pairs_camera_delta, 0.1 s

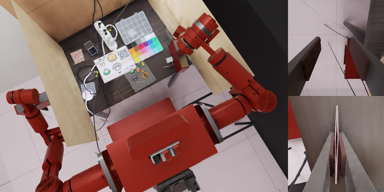R 153 -181 1172, -20 21 96, -27 -95 16, 5. L -491 57 1047, 1 17 99, 90 -43 7, 40. Camera 1142, 0 -17 -99

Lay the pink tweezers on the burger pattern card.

R: position x=-25 y=-5 z=-11 rotation rx=+0.5 ry=-0.4 rz=+11.3 grip=-5 | L: position x=+0 y=+0 z=+0 grip=-1
